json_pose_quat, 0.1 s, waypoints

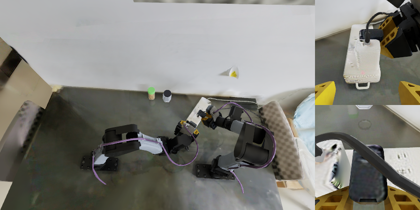R 301 -265 56, 49 69 -54, 82 -57 2, 28. L 216 -172 93, 77 -54 -33, -58 -82 -1, 66. Camera -112 -8 930, 48 3 -88, 7 -100 0
{"right": {"position": [0.301, -0.265, 0.056], "rotation": [0.215, -0.773, -0.413, -0.430], "gripper": 0.028}, "left": {"position": [0.216, -0.172, 0.093], "rotation": [0.173, 0.776, -0.247, 0.553], "gripper": 0.066}}

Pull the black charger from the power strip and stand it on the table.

{"right": {"position": [0.295, -0.264, 0.056], "rotation": [0.225, -0.778, -0.403, -0.427], "gripper": 0.012}, "left": {"rotation": [0.174, 0.776, -0.247, 0.553], "gripper": 0.064}}
